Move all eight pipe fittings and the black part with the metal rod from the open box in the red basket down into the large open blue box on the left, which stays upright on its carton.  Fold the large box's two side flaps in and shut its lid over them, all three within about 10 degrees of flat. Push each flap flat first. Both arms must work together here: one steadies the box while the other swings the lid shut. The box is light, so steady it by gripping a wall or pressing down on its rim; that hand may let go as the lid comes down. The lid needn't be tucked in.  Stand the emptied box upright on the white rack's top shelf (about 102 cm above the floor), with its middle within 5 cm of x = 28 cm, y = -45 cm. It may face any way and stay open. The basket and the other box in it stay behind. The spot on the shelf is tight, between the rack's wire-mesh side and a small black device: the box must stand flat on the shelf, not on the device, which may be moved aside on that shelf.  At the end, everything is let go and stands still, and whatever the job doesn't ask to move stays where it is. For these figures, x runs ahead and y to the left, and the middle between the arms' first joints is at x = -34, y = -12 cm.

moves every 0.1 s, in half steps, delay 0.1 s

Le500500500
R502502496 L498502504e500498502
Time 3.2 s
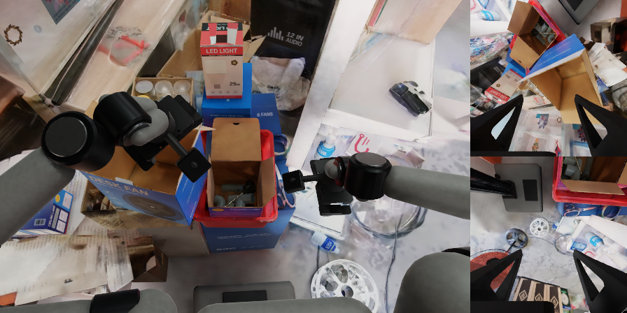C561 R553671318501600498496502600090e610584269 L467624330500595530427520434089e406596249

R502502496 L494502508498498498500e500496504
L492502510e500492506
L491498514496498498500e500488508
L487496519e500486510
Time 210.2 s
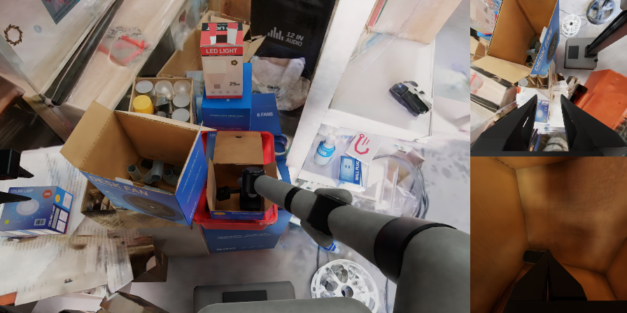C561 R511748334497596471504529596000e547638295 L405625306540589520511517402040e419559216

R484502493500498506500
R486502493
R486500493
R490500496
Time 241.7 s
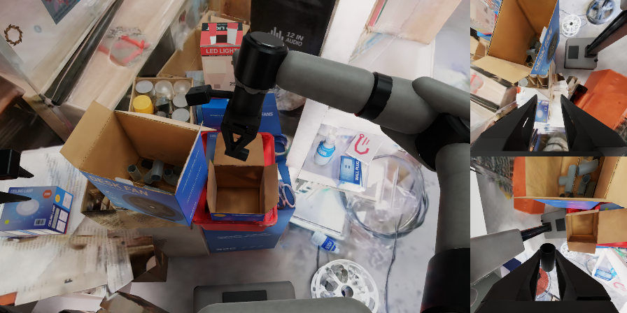C561 R496628327475588460515545588025e571579303 L405625306540589520511517402040e419559216

R390444489496510502500
R383468486498510500500
R379506484498508500500
R381532482498506500500
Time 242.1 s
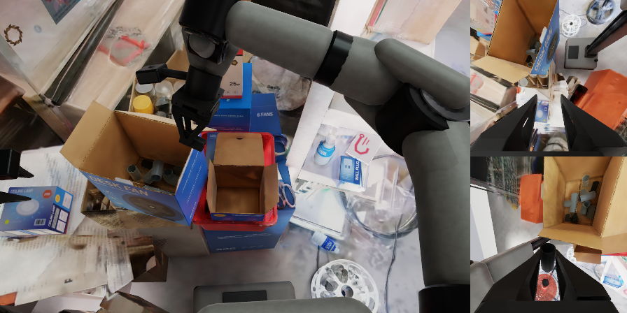C561 R474618326469586460522548585025e552569303 L405625306540589520511517402040e419559216

R397562481500504502500
R409578482
R429596483502502502500e450558506
R441604487508500502500
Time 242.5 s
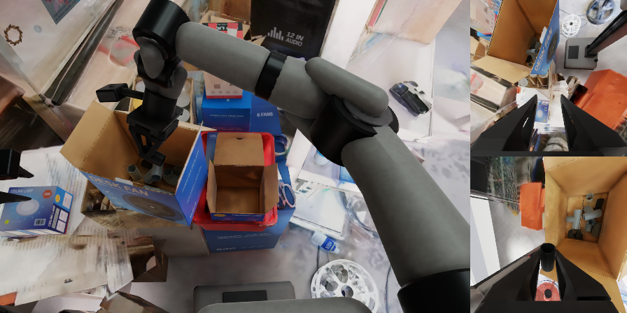C561 R454630324466586461524548585025e536577305 L405625306540589520511517402040e419559216

R459612486508500502500
R469616487508498502500
R481620487504498502500e490548500
R484620491506498502500e490546496
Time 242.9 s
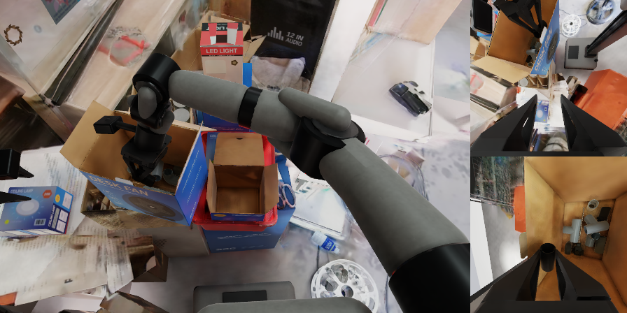C561 R446652322464587465522544587025e531588306 L405625306540589520511517402040e419559216

R492606498
R494596498504500500500
R498580500
R498564498
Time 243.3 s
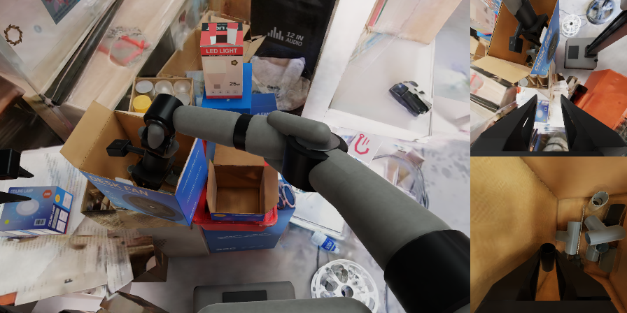C561 R445673322464587468522542588025e528597305 L405625306540589520511517402040e419559216

R498548500502498500500
R498538502
R498520500502498500514
R498508498502500500512
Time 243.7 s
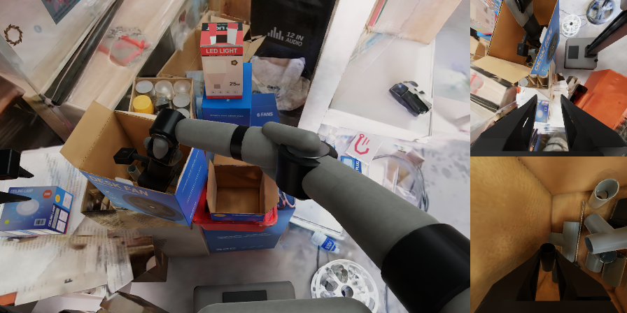C561 R445682323463588468522541588027e526601304 L405625306540589520511517402040e419559216

R498502498502500500507
hold
hold
hold
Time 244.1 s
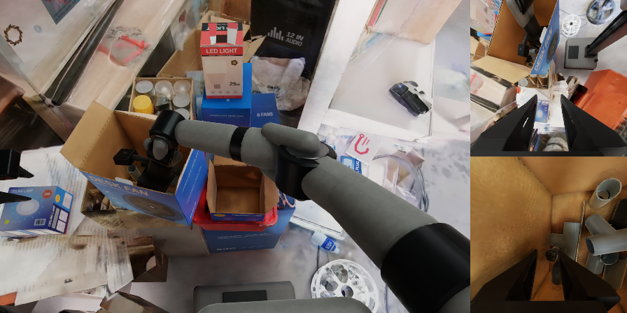C561 R444682322463588469522541589037e526601303 L405625306540589520511517402040e419559216

hold
hold
hold
hold
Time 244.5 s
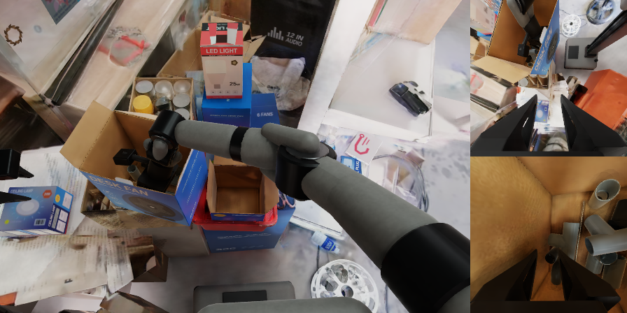C561 R444682322463588469522540589037e526601304 L405625306540589520511517402040e419559216

R502478504502500500500
R504456510
R509430514
R513414517502502496500
R523404523512504501495
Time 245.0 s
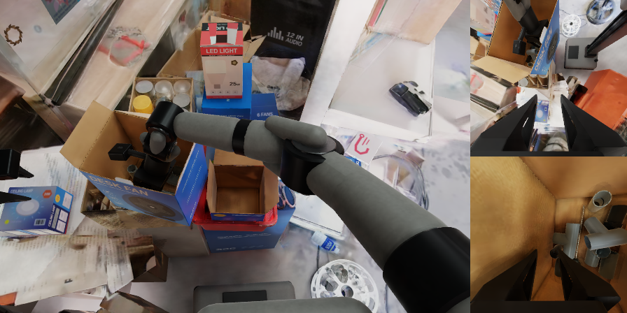C561 R444673322463588469521540589037e529597305 L405625306540589520511517402040e419559216

R531396529522506505495
R545396530526506503492
R551396528530506501492
R553394517532504502492 L501516522500504496495
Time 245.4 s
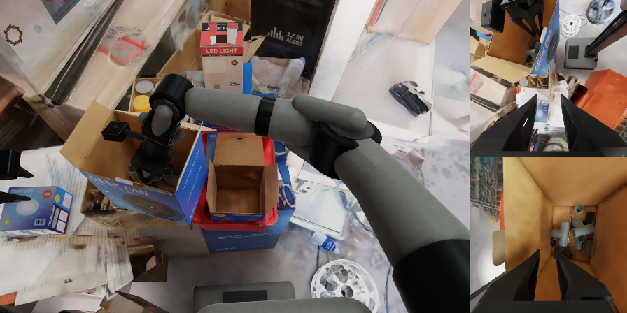C561 R449653325459590483522528594026e540589307 L405625306540589520511517402040e419559218

R558396511534504502492 L502530542498508492495
R570402505536506500492 L502532574498516492492
R576406502536506502493e584396462 L503524596502522492492
R588420500536508502494e593390446 L503520612500528496492
